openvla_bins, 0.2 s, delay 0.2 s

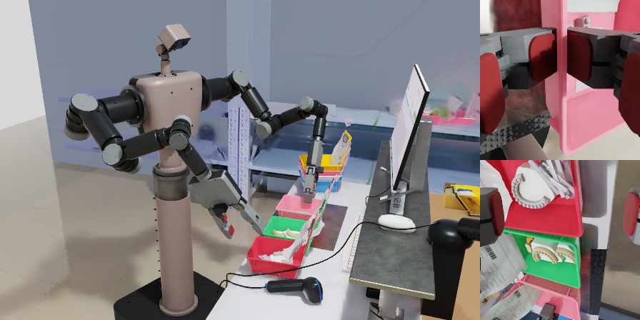R 20 245 1548, 49 73 48, -81 18 55, 106. L 289 184 1924, -18 96 -20, -31 -25 -92, 8. Base. Head 16 48. Camera 900, 0 -94 -34

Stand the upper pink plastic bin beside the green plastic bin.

128 128 128 128 128 128 255 127 132 127 128 128 128 18 128 128 128 128 128
